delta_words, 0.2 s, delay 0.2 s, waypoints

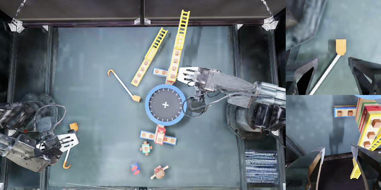R 188 682 152, 7 96 27, -98 1 21, 44. L -320 790 -75, -9 95 30, 95 -1 31, 51. Camera 853, -1 99 11, 100 1 0

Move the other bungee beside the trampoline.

R right 0 tipaway 0 open 1 L right 9 down 24 away 22 tipaway 1 open 1
